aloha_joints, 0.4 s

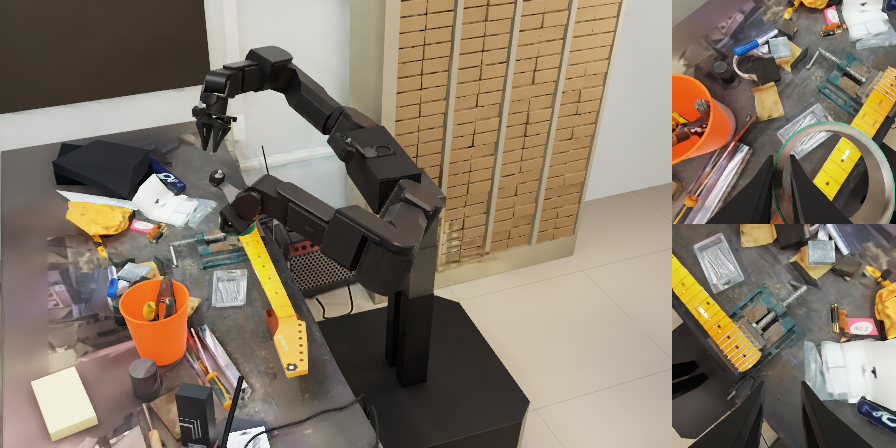R joints -121 63 96 -110 -111 1 78, 503 -232 261, 30 36 -88, 77 -64 0, 27. L joints 120 -55 -99 112 112 9 -57, 541 152 263, 42 -50 -76, -75 -66 2, 13. Torso joints 180. Base. Camera 768 1610 1267, -26 -78 -56, -95 32 0
[2.099, -0.957, -1.727, 1.951, 1.954, 0.150, -1.002, 0.13, -2.113, 1.105, 1.669, -1.919, -1.940, 0.019, 1.361, 0.27, 0.180, 0.000, 0.000, 0.000]

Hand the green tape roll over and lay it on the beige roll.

[2.139, -1.065, -1.727, 2.011, 1.936, 0.222, -1.040, 0.00, -2.147, 1.105, 1.715, -1.922, -1.958, 0.028, 1.338, 0.28, 0.180, 0.000, 0.000, 0.001]
